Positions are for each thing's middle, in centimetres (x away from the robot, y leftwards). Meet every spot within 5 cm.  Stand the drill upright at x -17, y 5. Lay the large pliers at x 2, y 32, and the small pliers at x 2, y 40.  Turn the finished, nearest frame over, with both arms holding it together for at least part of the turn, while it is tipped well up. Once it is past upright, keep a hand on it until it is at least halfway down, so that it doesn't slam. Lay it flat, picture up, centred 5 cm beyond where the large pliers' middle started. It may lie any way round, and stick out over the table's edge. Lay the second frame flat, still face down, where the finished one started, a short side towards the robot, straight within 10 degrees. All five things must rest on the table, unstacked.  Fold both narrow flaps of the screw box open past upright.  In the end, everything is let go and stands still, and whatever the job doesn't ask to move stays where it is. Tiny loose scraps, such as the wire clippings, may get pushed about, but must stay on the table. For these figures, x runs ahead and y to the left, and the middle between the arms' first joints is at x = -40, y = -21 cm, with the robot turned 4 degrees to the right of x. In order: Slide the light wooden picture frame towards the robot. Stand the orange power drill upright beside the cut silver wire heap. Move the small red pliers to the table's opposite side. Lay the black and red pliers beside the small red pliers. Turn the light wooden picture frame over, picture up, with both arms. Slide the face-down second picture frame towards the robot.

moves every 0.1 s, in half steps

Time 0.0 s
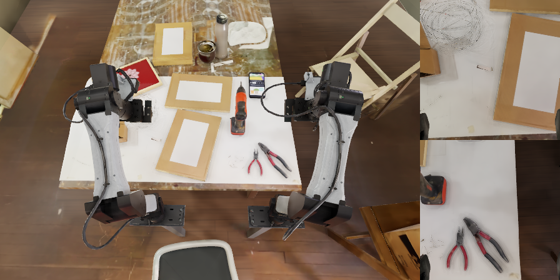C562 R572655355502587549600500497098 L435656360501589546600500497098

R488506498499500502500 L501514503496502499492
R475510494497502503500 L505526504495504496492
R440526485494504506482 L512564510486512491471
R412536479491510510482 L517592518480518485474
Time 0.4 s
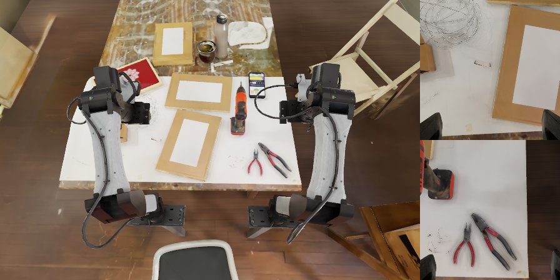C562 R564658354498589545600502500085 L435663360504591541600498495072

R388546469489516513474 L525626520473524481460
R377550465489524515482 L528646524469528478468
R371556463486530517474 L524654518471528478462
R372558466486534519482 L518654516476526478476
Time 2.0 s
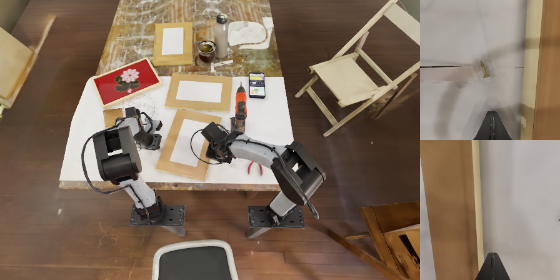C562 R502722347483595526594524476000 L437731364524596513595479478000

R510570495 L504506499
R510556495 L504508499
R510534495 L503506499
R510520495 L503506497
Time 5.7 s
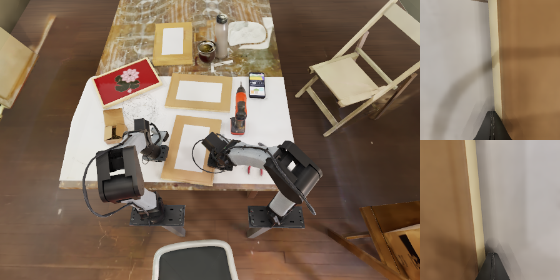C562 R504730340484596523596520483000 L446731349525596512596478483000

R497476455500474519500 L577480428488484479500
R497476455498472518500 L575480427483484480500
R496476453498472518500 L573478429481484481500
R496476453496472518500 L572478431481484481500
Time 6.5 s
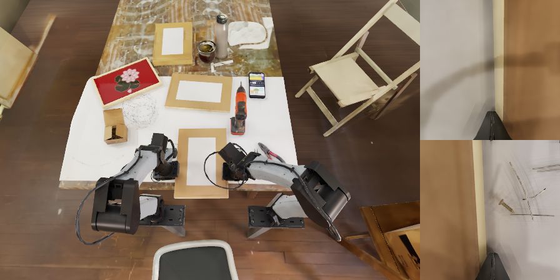C562 R516730328479596519598521500000 L458731328522598500598478499000

R482478471495482517500 L557476472494490479500
R478478476493486517500 L552476481495492477500
R472478483494488519500 L545476489496494478500
R469478486494490519500 L542476494498496479500
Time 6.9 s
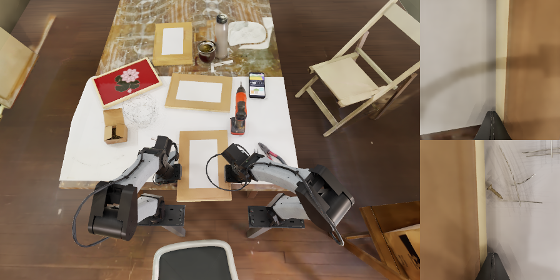C562 R518730326479596517598520503000 L460731325522598497598478503000

R479476493497494516500 L528476498502496482500
R488476498498496512500 L514476502502496486500
R505468506502498507514 L491474510502496492500
R518460516506500502506 L467474517506496502500
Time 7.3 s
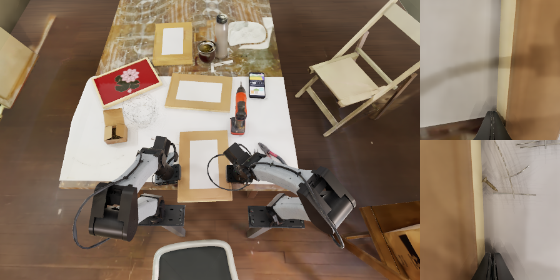C562 R521729325479597513598521503006 L460731323525597495597475507000

R515428526515502498510 L467448523509500505500
R502398532524502497506 L476420528513504506500
R492352546539504497523 L476384543519504506514
R493326548545508495519 L470364549522502505507
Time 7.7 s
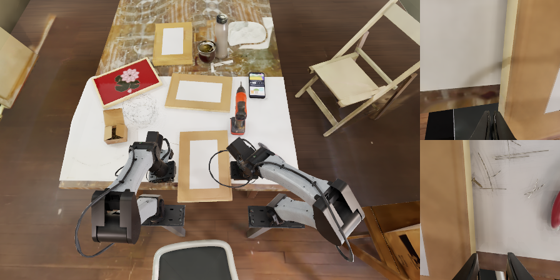C562 R524716326485597519599515503027 L456720323525597492597476508007

R497314549548512494527 L446378571527498507511
R500310552550516493519 L425400585531498508507
R506322573551516491527 L400434596531498510522
R510334593551518491520 L386458600530498512517
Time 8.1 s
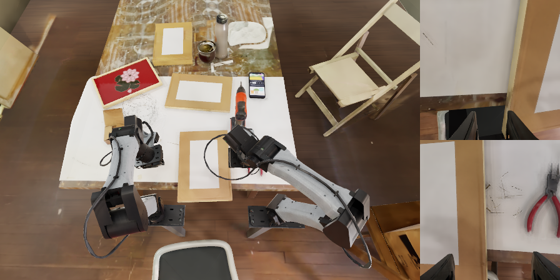C562 R524690333491592539600509502064 L444708336524597504596475513028

R515376620543516489522 L381472605529500513525
R520410636538514487514 L379472611531500514518
R519444646532508485514 L377470612531498514525
R515460645530502486509 L378468613532496512517
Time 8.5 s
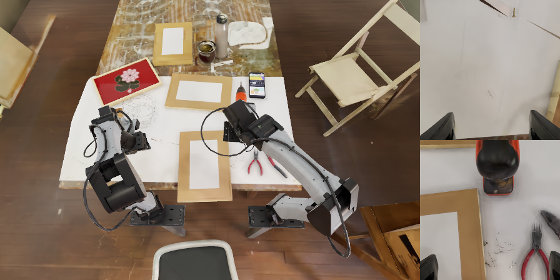C562 R525681356500584554600504494088 L424708353520597516596478515062

R513470630523500488510 L380468613532496510525
R511472617520498490507 L382466614532494510518
R506468586517498493505 L394466603531494510520
R503466562516498495500 L405464594527494508512
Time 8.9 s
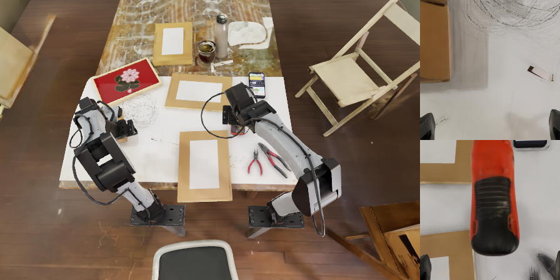C562 R527682373505581558600499493097 L405709369515594529596479517091

R499462535513498498500 L432462571521496507510
R499458523513500500500 L449462555519498506505
R500458515512500502500 L470460535515500505500
R498460514512502502500 L480460525513500506500
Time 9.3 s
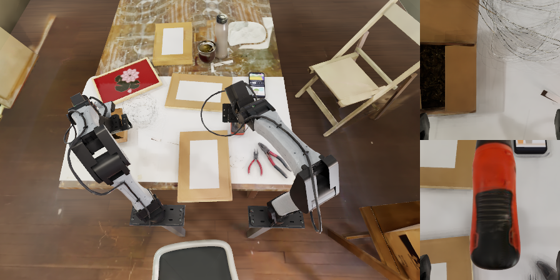C562 R527682375505580559600498495097 L399709375515593533596478517098

R498462512512502502500 L483462520511500506500
R498462512512502502500 L486464519511500506500
R499468510510502503500 L486464517510500507500
R498478506506502502500 L486464517510498507500
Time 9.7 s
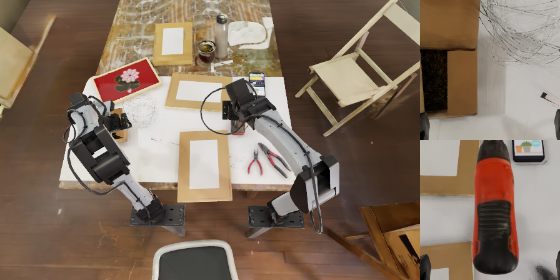C562 R527679377505578562600498494097 L399708376515593535596479516098

R499486502 L488470513509498505500
R500492500 L491476508507498504500
L494482505
L499486502
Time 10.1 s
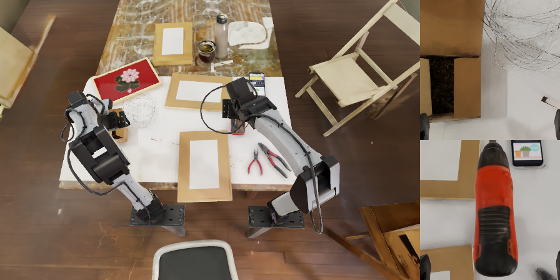C562 R527678377505577563600498494097 L397706377513592537596479516098

L499486502
L499488502
L500492500
hold
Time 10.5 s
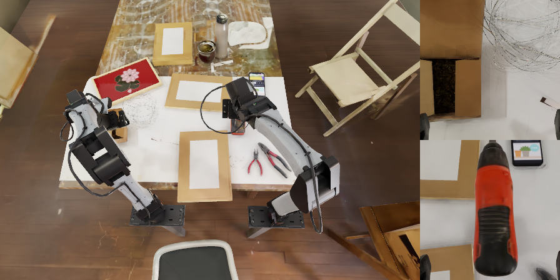C562 R527678377505578563600498494097 L397705378512592538597480516098

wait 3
R500510506 L501510503499500497500
R502518515 L501520503
R502540532 L503544505500504494500
R507566544 L507570504497506489500
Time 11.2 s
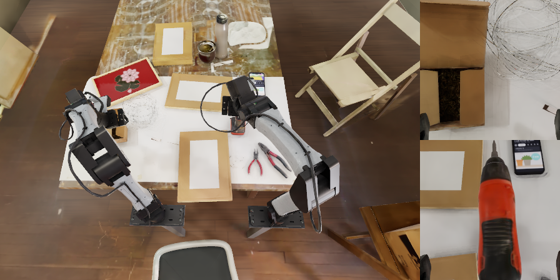C562 R527676381504574567600502492097 L396704380510590543597482515098

R510594547491496495500 L519594493492506485500
R510612541485494493500 L528610486487504481500
R509600530485492493500 L529598480486504483500
R507584519485492493500 L528582484488504484500
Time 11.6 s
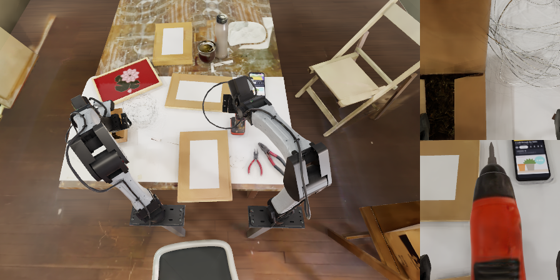C562 R528686390505574567600501491097 L397713381514589543597478514098

R505564506487492494500 L524562483490504486500
R503550499489494496500 L522552484489502488500
R504544495489494496500 L530544484490502486500
R504544493489494496500 L538542485490502484500
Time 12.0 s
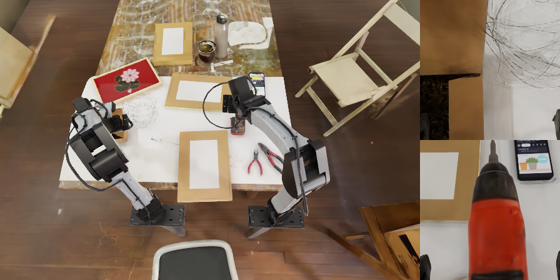C562 R528688391504575566600501493097 L398715381516589543596476514098

R504544495490496497460 L545528485490502486500
R504544495490496497460 L546512487489502488500
R502538494490496497460 L551502491488502498500
R501522496494498498460 L553492492489502507500
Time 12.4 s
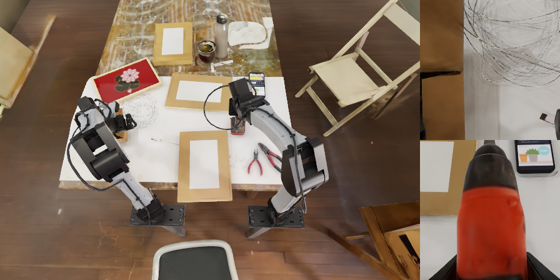C562 R529692390505577564600499493047 L403714382518589542596474513098

R499508497498498499460 L556496490491500516500
R497508497498498499460 L561512488488498519500
R497508497498498499460 L551528485486496517500
R499508497 L540536481485494514500
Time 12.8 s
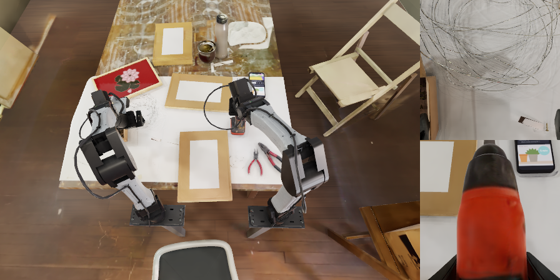C562 R529692390505577564600499493047 L411711384511590542598482511098

R499508497 L517522478486494512500
R499508497 L505504478486494512500
R499508497 L490478478486496517500
R499508497 L483456482488498519500
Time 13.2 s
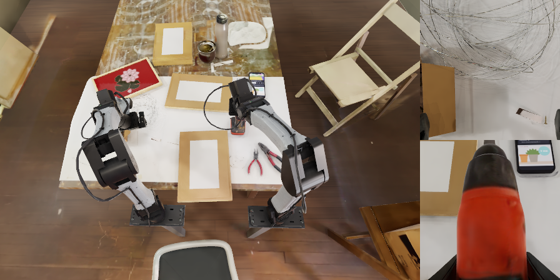C562 R529692390505577564600499494047 L413710381505593537598489514098

R499476508508502501490 L447456489494498519500
R499444516518502504490 L418472489496500518500
R501408523528504505490 L389494480493502515500
R501374530537506508490 L372510472490504512500
